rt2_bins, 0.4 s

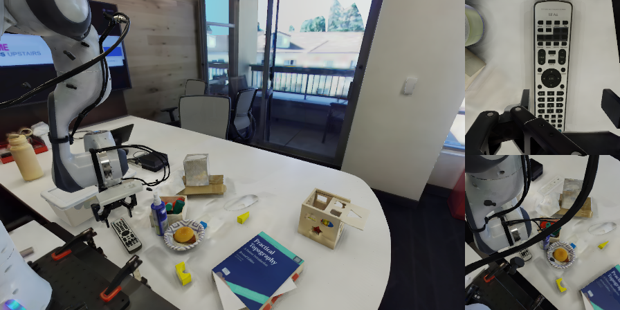R 345 163 90, -1 0 -100, -95 30 1, 75. Camera -12 -520 669, 78 44 -43, 49 -87 0

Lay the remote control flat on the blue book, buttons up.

0 128 128 119 128 128 128 36
